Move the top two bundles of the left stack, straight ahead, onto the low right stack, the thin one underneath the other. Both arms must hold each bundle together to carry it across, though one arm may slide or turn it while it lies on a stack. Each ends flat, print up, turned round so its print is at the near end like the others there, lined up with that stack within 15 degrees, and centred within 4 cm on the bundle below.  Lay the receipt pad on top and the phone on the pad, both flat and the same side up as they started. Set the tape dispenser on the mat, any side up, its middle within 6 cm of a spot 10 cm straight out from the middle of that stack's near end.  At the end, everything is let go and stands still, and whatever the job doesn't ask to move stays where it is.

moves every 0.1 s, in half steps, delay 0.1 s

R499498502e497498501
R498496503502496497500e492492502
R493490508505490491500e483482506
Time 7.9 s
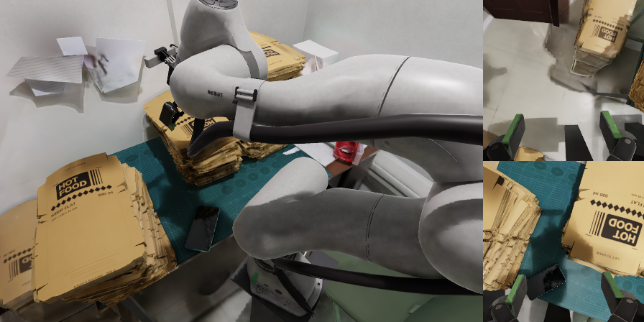C546 R461610392465590527558498581091e570560293 L353607252465589529560498580091e479560175

R489482512509480484500e471468511
R480474519511472476500e455454518
R473466524513466468500e438440524
R465462529515460462500e421428533
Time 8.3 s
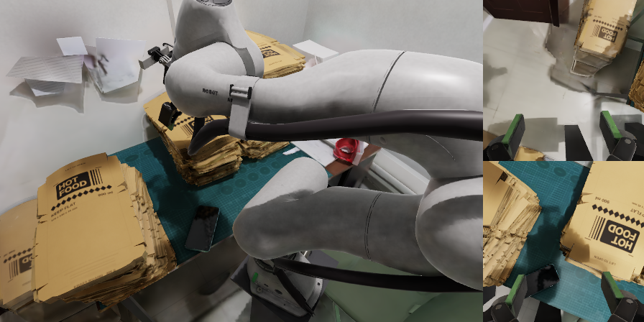C546 R459608393468591528548490587091e567557294 L353607252465589529560498580091e479560175

R456462533514454455500e408422540
R445462535513448452500e394418548
R433466533513440450500e385418556
R419470532509434448500e375422565
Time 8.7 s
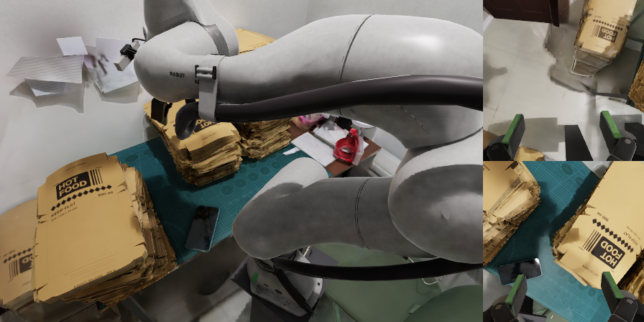C546 R452603395479594528520476595091e557548299 L353607252465589529560498580091e479560175

R408476528507428447500e368426574
R395482523504422445500e363434583
R383490519500418447500e359444590
R375498514495414449500e357454598
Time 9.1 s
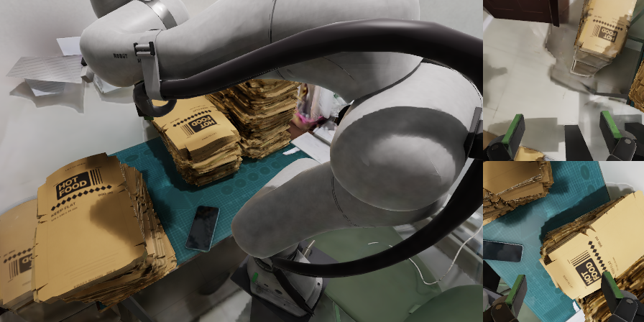C546 R435601396493596526470474592091e538538311 L353607252465589529560498580091e479560175

R369506508491410451500e355466604
R367514503486408455500e359478610
R364520496482408460500e361492614
R366526493479406465500e365504616
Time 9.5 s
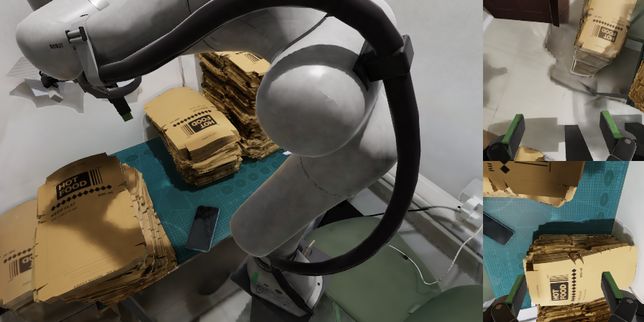C546 R415605394503598519426490567091e519535324 L353607252465589529560498580091e479560175

R369528487474408469500e371516617
R374530486471408474500e376528616
R382530481469412478500e383538613
R387530479468414484500e390546608
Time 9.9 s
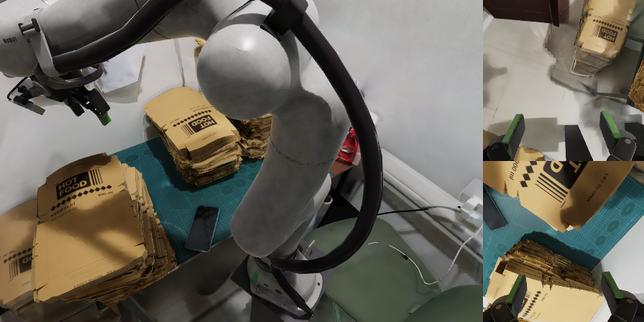C546 R399611391509599509405505531091e505537337 L353607252465589529560498580091e479560175

R396526480467420488500e400552606
R407520486466424495500e412558602
R420516491466430499500e422560596
R430514494467436502500e432562588
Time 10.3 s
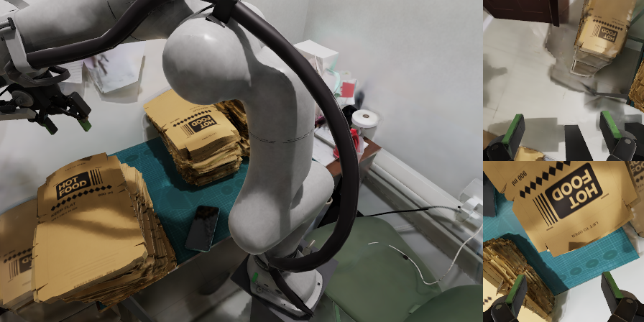C546 R385617386512599497401511490091e492543350 L353607252465589529560498580091e479560175

R439510498468444503500e439562578
R447508500470452504500e447560569
R456504500474458506500e455554559
R466502503478466506500e462548550
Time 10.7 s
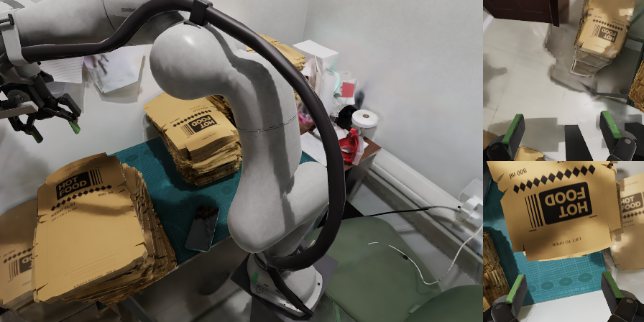C546 R377620385512598485407506464091e485550360 L353607252465589529560498580091e479560175

R475498504484472504500e473538540
R485492505489480503500e481528529
R494490503493488500500e487518518
R498488503496492500500
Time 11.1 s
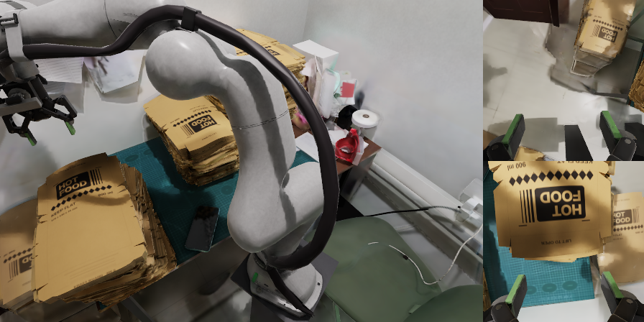C546 R374622385511597479411501454091e481555364 L353607252465589529560498580091e479560175

R501488503497494501500
R501488503
R502488501
R503492502
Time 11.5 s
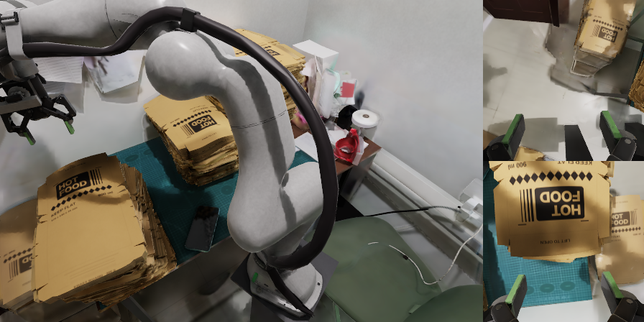C546 R374620385511597479412500453091e481555365 L353607252465589529560498580091e479560175

R501496503
hold
hold
hold
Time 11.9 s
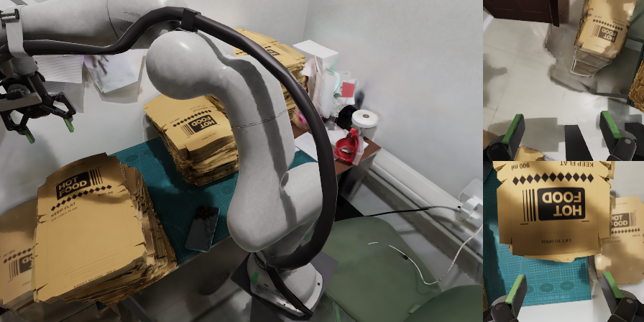C546 R374620385511597478412500452091e481556365 L353607252465589529560498580091e479560175

hold
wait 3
L527508513498504499500
L551516527495508497500
L577522539494512494500
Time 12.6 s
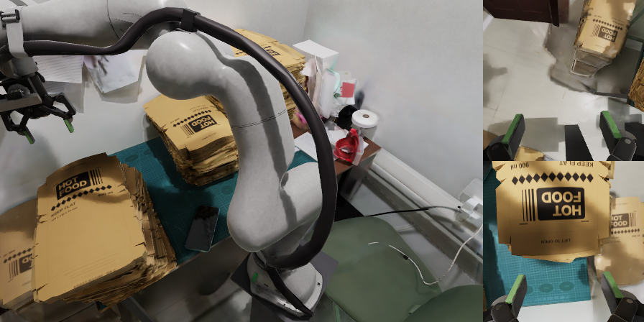C546 R374620385512597478412500452091e481556366 L354608252466590528562499579091e479560175

L569514532498510496500
L576512532499510497500
L585514532499510497500
L599518536498512496500
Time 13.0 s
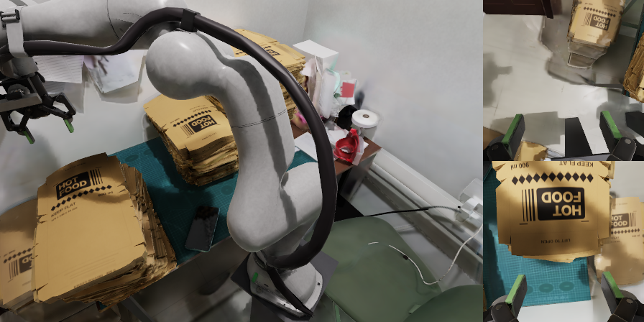C546 R374620385512597478412500452091e481556366 L364612259471592526567500574091e479562172

L579512527499508497500
L579512527499508497500
L583514529499508497500
L593520535498510496500
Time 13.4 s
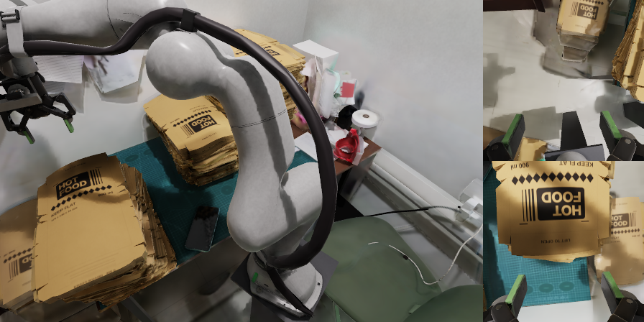C546 R374620385512597478412500452091e481556366 L372614263474593525571501571091e479564169

L574514524499508497500
L576514525499508497500
L582516526500510496500
L592520532499512495500
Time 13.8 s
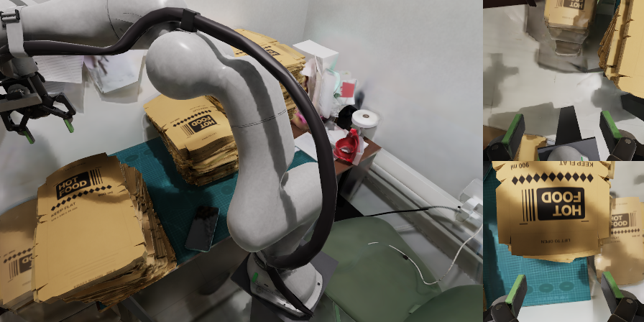C546 R374620385512597478412500452091e481556366 L382617269477594524574501567091e478566165

L573514521499508497500
L575516522499508497500
L578516524499508497500
L589520530498510496500
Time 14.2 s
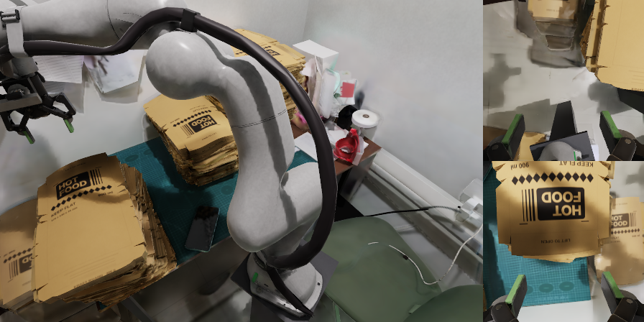C546 R374620385511597478412500452091e481556366 L394620274481595523579501562091e475566162

L569516521499508497500
L572516523498508496500
L575520527497508494500
L587524533495510493500
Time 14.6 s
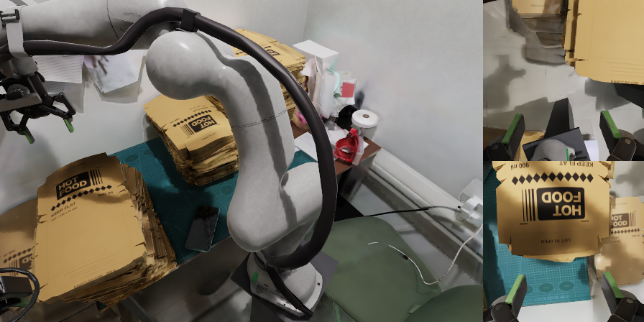C546 R374620385511597478412499452091e481556366 L404622279483596522582501557091e473567160

L568520525497508494500e491494500
R499528511 L568526530495508493500e487482506
R497554521503500499500 L571530533493508492500
R495578529 L580536541492510493500
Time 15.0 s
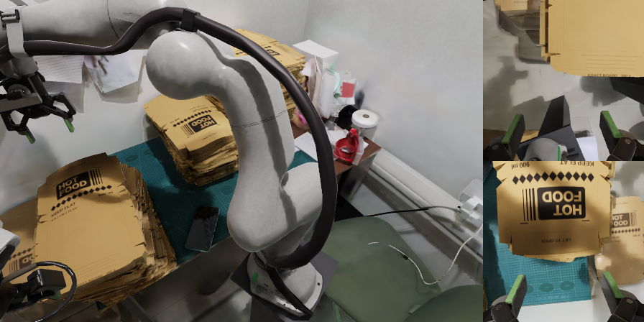C546 R374621386512597479412501452091e481556366 L412625282485597522585501553091e472566159

R487594532502498504500 L578550549492508493500
R481602533501498505500 L572558555495508493500
R481602533500498507500 L564566557495506493500
R484600528499496506500 L551580552497502494500
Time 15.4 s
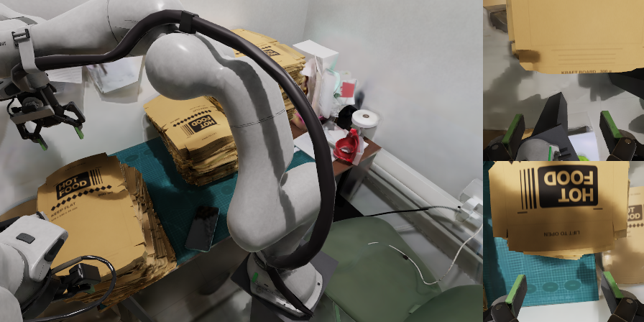C546 R374634391513598482412503453091e480558368 L422633287487597519587502549091e469561162

R484596523499496506500 L540590546499500495500
R486586517499496506500 L530586536
R487578511497498505500 L522584522
R488570505 L516574512
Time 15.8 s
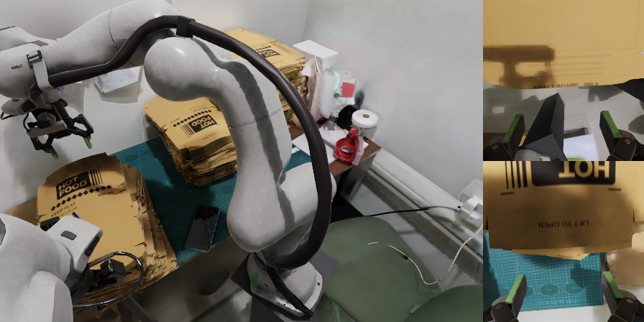C546 R373646394512598483412503452091e479560370 L426645293488598518587502548091e466554169

R490562501 L512564507
R490556501497498505500 L510554503e495480529
R492548498 L508542507e498484531
R494540494 L504534509
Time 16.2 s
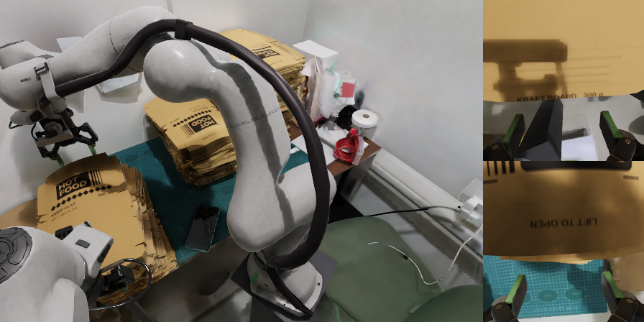C546 R373654394512598482412503452091e478562372 L427653293489598518587501549091e464550175

R495534493 L498528512
R495530493 L495526513
R495530493 L495526513
R497528494 L495526513
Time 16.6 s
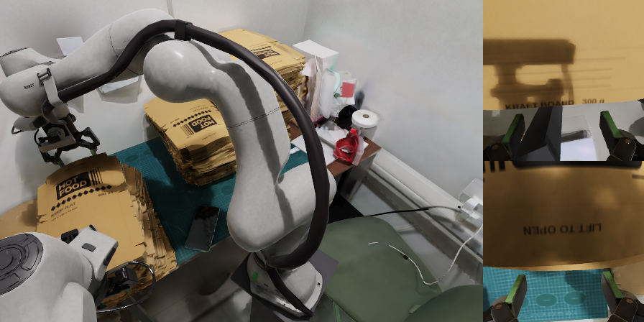C546 R374657393512598482413502451091e478562372 L427656294489598519587501549091e463548178

R496528495 L495524513
R495522497 L495518509
R494518499 L496514507e508494523
R493514500 L499508506
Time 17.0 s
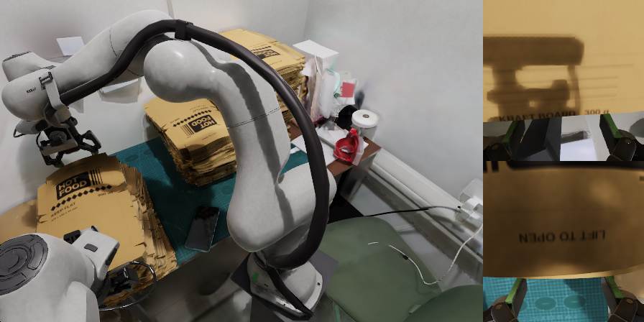C546 R374658392512598482413502451091e478562372 L427658295489598518587501549091e463547180

R493512500 L496504507
R496512500 L496502507
R497508498 L496500507
R496504495 L496500507
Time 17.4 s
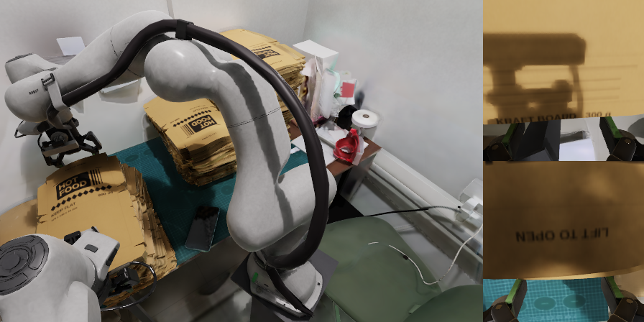C546 R374660393511598482412501452091e478562372 L427659295489598518587500549091e463547181

R496502495 L499500506
R497500498 L501500503
hold
hold
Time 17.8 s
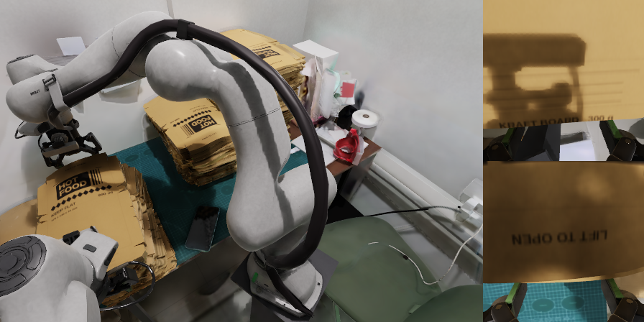C546 R373660392510598481413500452091e479563373 L426659295489598519587500549091e464547182

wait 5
R508498482 L491502520
R521498459 L479502541
R534504436496498495500 L469490558504500500500
R546506423493500489500 L465478565508500502500
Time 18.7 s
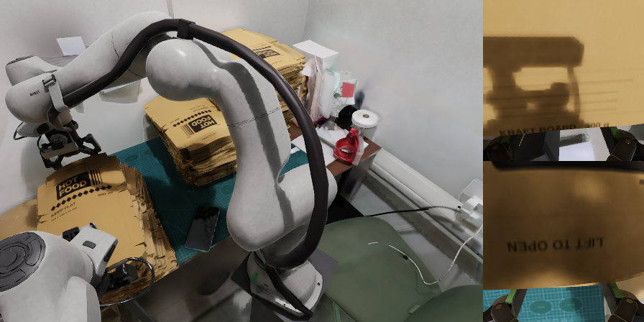C546 R373660390509598481413498451091e479562373 L424658300490597521587499549091e463545186

R550504425494500487500 L474482550507500504500
R550504425492500486500 L479484536506500506500
R573506440493514484500 L454484515505512507500
R596506453493528484500 L425482506507526508500
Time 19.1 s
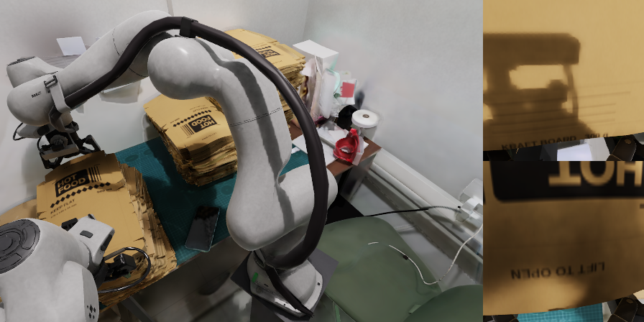C546 R373660390507598481412498453091e481560373 L423658302492597521589498546091e461542190

R612506461493540484500 L401482501507540508500
R629506463491548483500 L385482499507546508500
R634506455492552482500 L381480506508552509500
R634506450494554483500 L385478512509552512500
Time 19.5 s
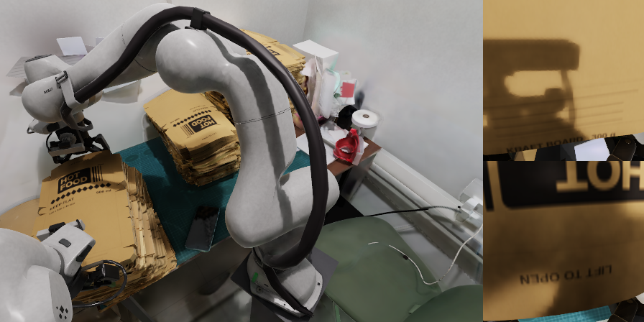C546 R382660395503598479404497472091e488555371 L411659298498598521596496527091e456540192

R630506441493556484500 L386478522509554512500
R627506434493556484500 L388478531509554512500
R624506428493558484500 L389478540509554512500
R619504425494558487500 L391478550507554511500
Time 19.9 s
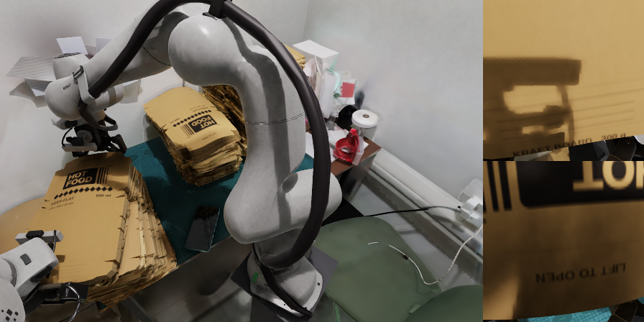C546 R393660396499597478400497493091e495548366 L398660295502598522600497505091e449537196

R613504419494558487500 L394478564506556510500
R608504416494558490500 L397478572507556508500
R601502412494560490500 L403480581505556507500
R597502410494558490500 L409480586503558506500
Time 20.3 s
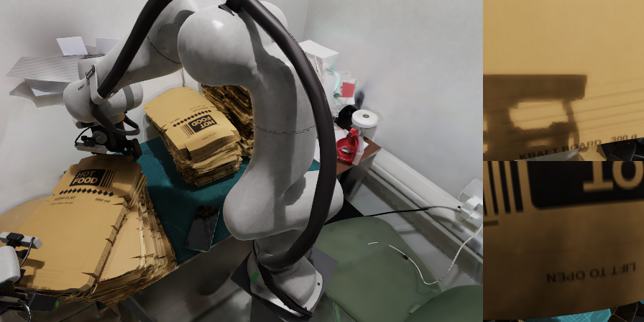C546 R405661394494597478402498518091e501541355 L383661296506597522598499480091e439535204

R591500405495558493500 L418482591503558506500
R583498400495558493500 L427482596502560504500
R578498395495558493500 L436482600501560503500
R572496394496558495500 L443482603502562501500
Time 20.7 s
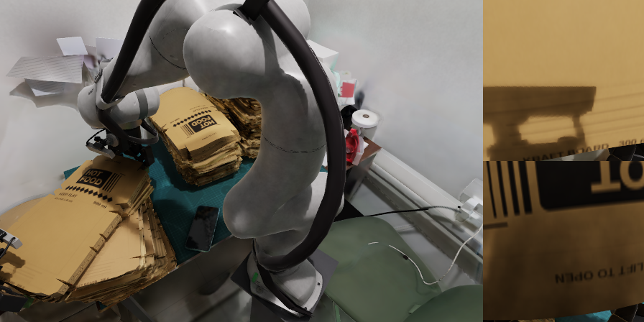C546 R418661389490597479411500546091e507537339 L367662302510597520589500454091e426535215

R560494394496554495500 L457484604500558500500
R549494399497548498500 L469484602500554500500
R532492403497542498500 L485482595500546500500
R513490413497530501500 L504482578500534500500
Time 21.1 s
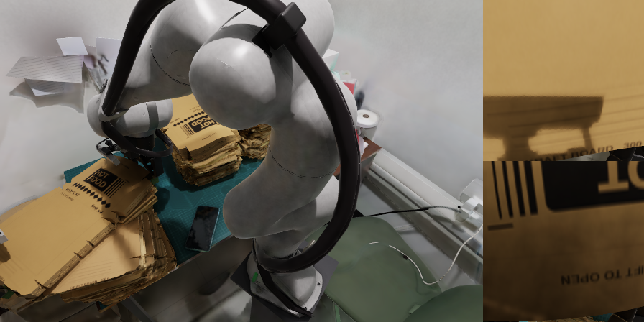C546 R427661382487598482423502564091e510535326 L357663309514597518577500436091e418536224

R504488420496524502500 L511482569498530499500
R496488422496522502500 L519480564498528499500
R493486424494520503500 L521480560499526497500
R488486424494520503500 L524482560499526497500
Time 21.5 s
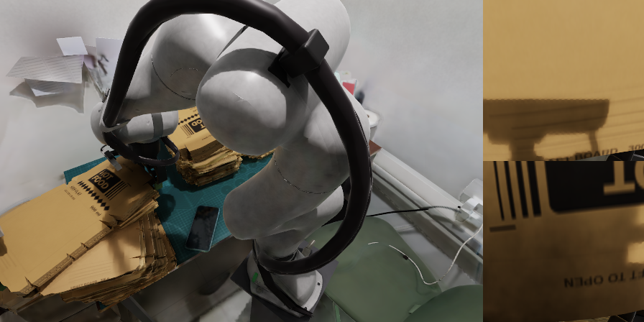C546 R430661380487598484428502570091e512535319 L354663313516597517572500431091e414538228

R485486425493518505500 L526482556499524497500
R484486424494518506500 L528482555498524499500
R484486424494518506500 L529482554498524499500
R480486426494516506500 L534482549498522499500
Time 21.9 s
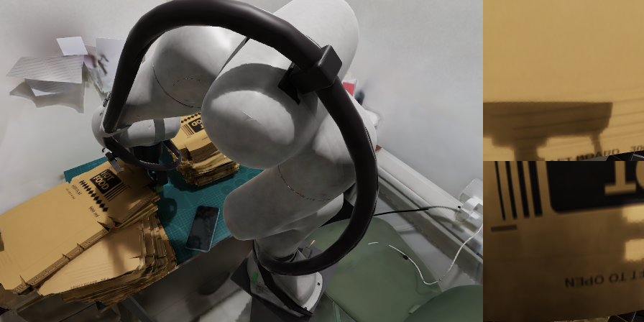C546 R432661378486598485433502574091e513536315 L352663316516597516568501426091e411539231

R477486432494512506500 L540482543498518496500
R474486437494510506500 L543482538498516496500
R470486439493508505500 L546482536498514496500
R470486439493506505500 L547482534497512498500
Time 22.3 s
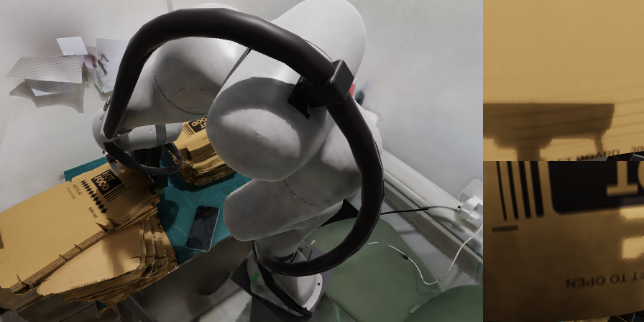C546 R432661376486598486435501576091e514536313 L351663317517597516565501424091e410540232

R469486441493506505500 L548482532497512498500
R469486441493506505500 L548482532497512498500
R469486441493506505500 L548480532497512498500
R469486441493506505500 L548480532497512498500
R469486441493506505500 L548480532497512498500
R469486441493506505500 L548480532497512498500
R469486441493506505500 L548480532497510498500
R469486441493506505500 L548480532497510498500
R480478422494522506500 L534478554498526496500
R489470402493538508500 L519474575498542496500
R496460382493550508500 L510470596498554496500
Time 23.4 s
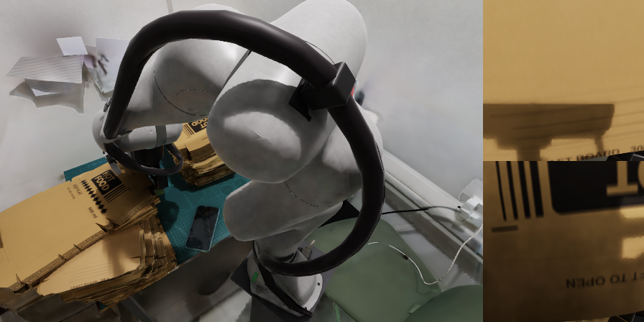C546 R433661375485598486438502578091e516537309 L349663319517597515561501421091e408541234

R497452372496558507500 L510468607497560494500
R494450370498560508500 L514472612497562494500
R489448374500560512500 L521476613497564494500
R482446379501558514500 L528480613497564494500
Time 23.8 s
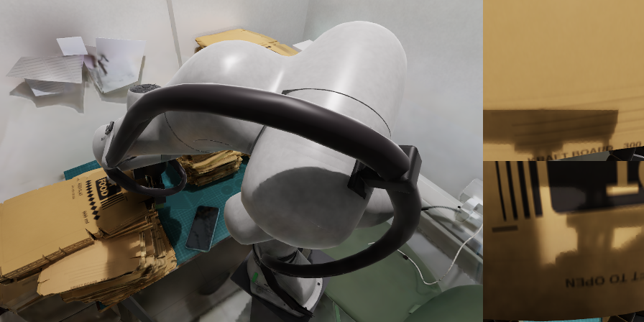C546 R439660361485598491464503593091e526544293 L341662332521597510536501407091e400548244

R472446383500558516500 L533482611495562493500
R462448384501558519500 L540482608495562493500
R455448389500558521500 L544482604495562493500
R449448392499558522500e599600416 L551482600493562492500
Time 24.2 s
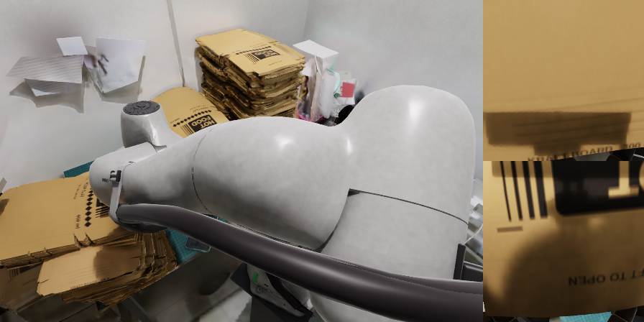C546 R440660349484599497487501599091e536552280 L339662345522597505513502401091e394557252

R445448395501558523500e591602425 L556482596493562492500
R451450421499544522500 L557482569491546492500
R447450431501540523500 L561484562490542494500
R446452437499538522500 L562482554490542494500
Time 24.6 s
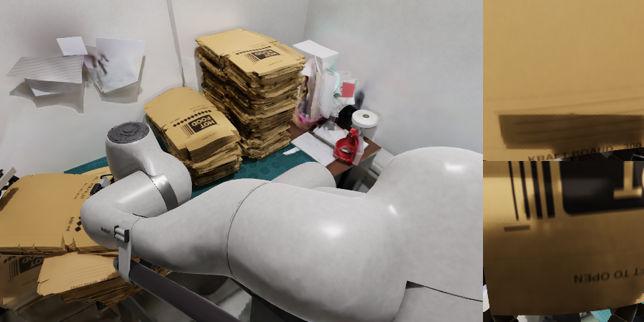C546 R438659337483599505510497599091e545562272 L339663358524597500489503401091e389568261

R443452438497540521500 L559482550490540497500
R442454448495532520500 L558482535490532497500
R441454455494528522500 L559484529490528497500
R442456460494528522500e512546470 L558484519489528496500
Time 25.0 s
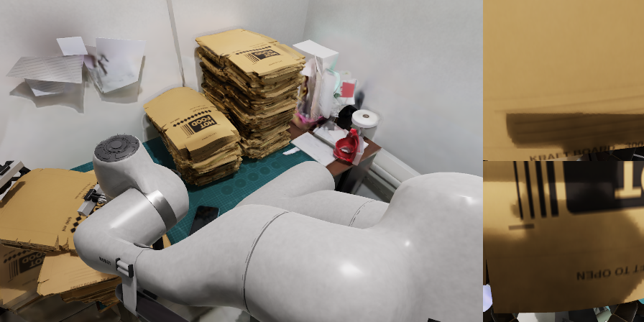C546 R436659332483598507522497598091e548566270 L340662364524597498477503403091e388574265

R443456463497526521500e511546469 L560484516489526496500
R443456467497526521500 L561484514489526496500
R442456472498526520500 L564484513489524496500
R445456475498524520500 L565484512488524498500
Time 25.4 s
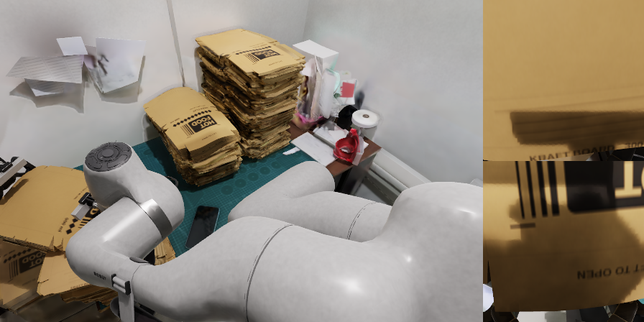C546 R434659328483598508529497596091e548568268 L341662368524597496470504405091e387579268

R443458479498524520500 L563484511488524498500
R446458485498522520500 L563484503488520498500
R450458490498518520500 L561484498486516497500
R453458494498514520500 L560484493487514495500
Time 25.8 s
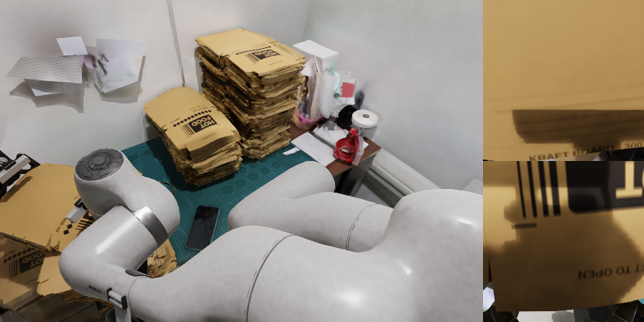C546 R433659326483598509533497594091e548568268 L342662370523597495466504406091e387581270

R455458498498512520500 L559484490487512495500
R455456498500512521500e499538474 L560484488486512497500
R455456498500512521500e499538474 L560484488488512498500
R455456498500512521500 L560484488488512498500
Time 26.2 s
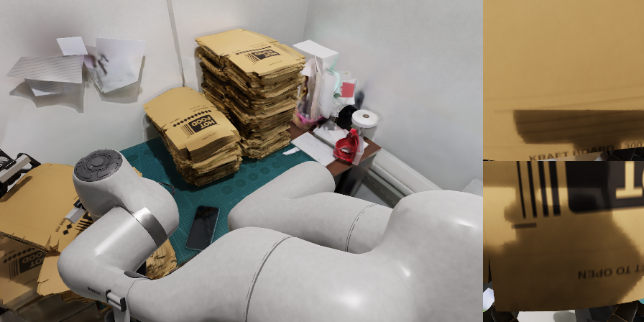C546 R433659326483598509534497594091e548569267 L342662370524597495466504406091e387582270

R455456498499512518500 L560484488488512498500
R455456498499512518500 L560484488488512498500
R454456499499512518500 L558484487488512498500
R456456500500512521500 L558484487488512498500
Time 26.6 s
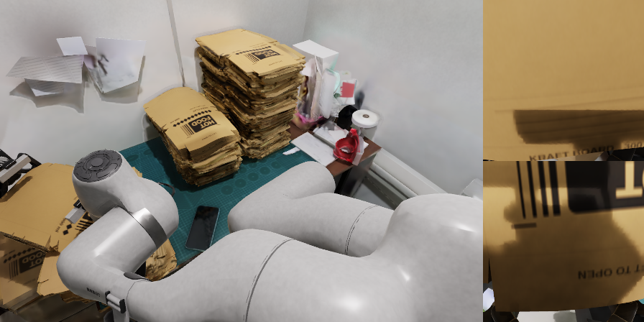C546 R433659326484598509534497594091e547569267 L342662370524597495466504406091e387582270

R456456500500512521500 L558484487488512498500
R456456500500512521500 L558484487488512498500
R474476485494516506500 L532484500492514509500
R494494471490520494500 L507482511496518519500
R497496468491520492500 L502482513497516521500
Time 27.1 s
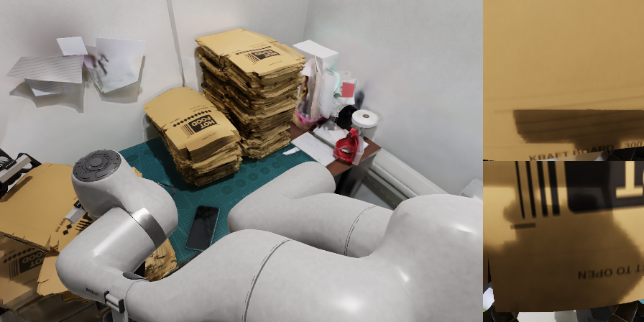C546 R433660325485599508537498593091e546569266 L341662370522597495463503407091e388582270

R510484483492510491500 L488470514501508523500
R517468494491502492500 L476460509501502523500
R520460502491500495500 L470454504501500523500
R522440515491492500500 L468432487498490520500
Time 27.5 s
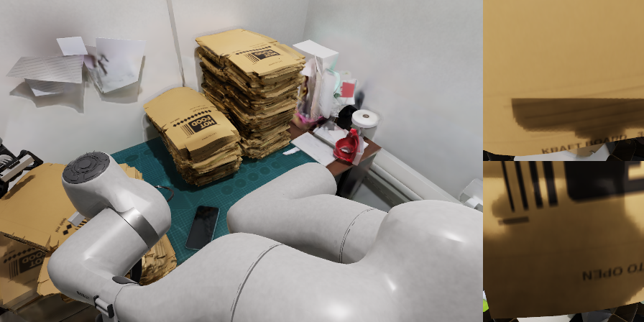C546 R436660325493600507539497592091e544569266 L339661374515599497460504408091e388582271

R524426527492484502500 L470412476496480516500
R516434521493486505500 L478420474494482515500
R509452508494492506500 L489438475493488512500
R506470497497496505500 L499458477492492509500
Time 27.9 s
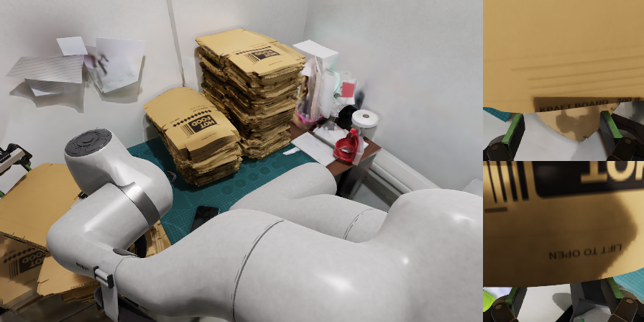C546 R439654329494600504533499594091e545567267 L335654373512599500466504406091e389580270

R505478491 L506472478491494508500
R505478491 L506478478489496507500
R503478490497498505500 L506478478489496507500
R502478492499498506500 L506478481492498507500
